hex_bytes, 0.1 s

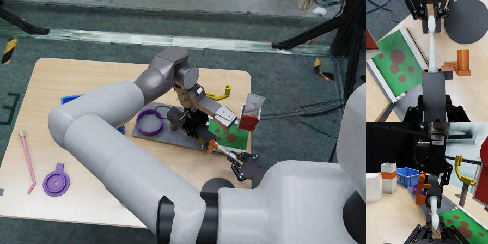R 143 1020 462, -78 -1 62, 62 -7 78, 11. L 48 1008 539, 20 97 -16, -64 1 -77, 35. Camera 1115, 0 87 49, 100 0 0

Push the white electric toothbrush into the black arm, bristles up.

800800800800800800A8F7FC8067FF800800800914
